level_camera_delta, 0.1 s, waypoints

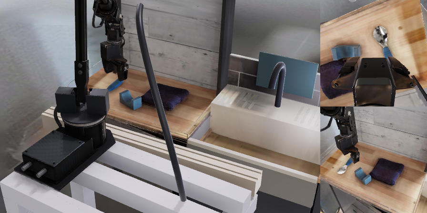R -122 634 1206, -2 100 -3, -66 1 75, 50. Camera 708, 0 53 85, 100 0 0

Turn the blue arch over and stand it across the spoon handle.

R502501499507517493501
